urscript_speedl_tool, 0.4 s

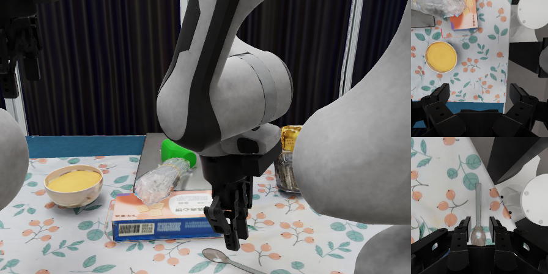R 51 462 634, 16 98 -9, -48 0 -88, 28. L -288 231 707, 0 100 -2, -3 -2 -100, 85. Camera 534, 0 41 91, 100 0 0

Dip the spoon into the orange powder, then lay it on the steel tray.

speedl(in_tool([0.000, -0.001, 0.083, 0.00, 0.00, 0.00]), a=5) # right
rq_move(170) # right
speedl(in_tool([0.000, 0.000, 0.000, 0.00, 0.00, 0.00]), a=5) # left
rq_move(0) # left
